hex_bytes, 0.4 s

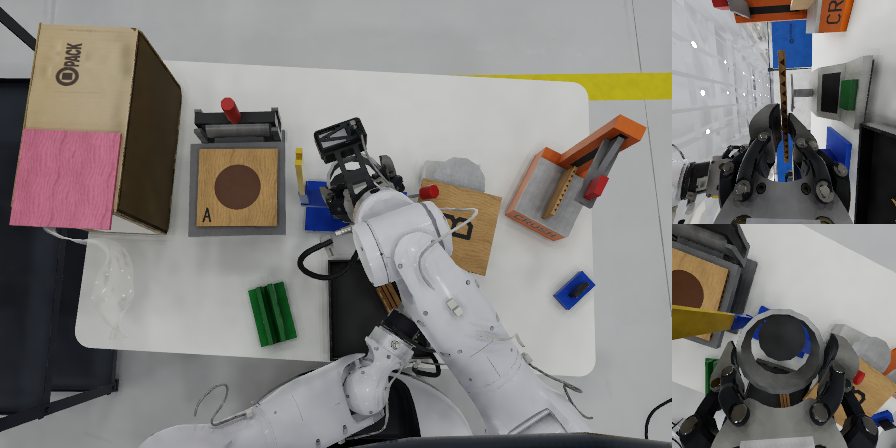R 29 783 203, -20 82 53, 94 1 35, 102. L 184 859 77, 57 1 82, -1 100 0, 7. Camera 983, 0 99 17, 100 0 0

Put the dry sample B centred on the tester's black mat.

8008008008008008007728B57F95CF807763805FAA
